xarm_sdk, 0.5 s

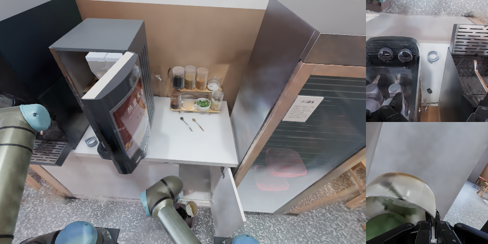R 288 -130 -466, 1 -97 -23, -91 -10 40, 6. L 371 529 444, 51 1 -86, -2 100 0, 88. Camera -93 -59 969, 69 2 -73, 6 -100 3
right.set_servo_cartesian([287.9, -130.0, -465.5, 119.6, -62.7, -26.3])
right.set_gripper_position(55)
left.set_servo_cartesian([371.1, 528.9, 444.1, -179.9, 30.5, -178.9])
left.set_gripper_position(850)

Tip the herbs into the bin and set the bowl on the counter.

right.set_servo_cartesian([286.6, -124.5, -468.3, 108.9, -65.8, -16.6])
right.set_gripper_position(4)
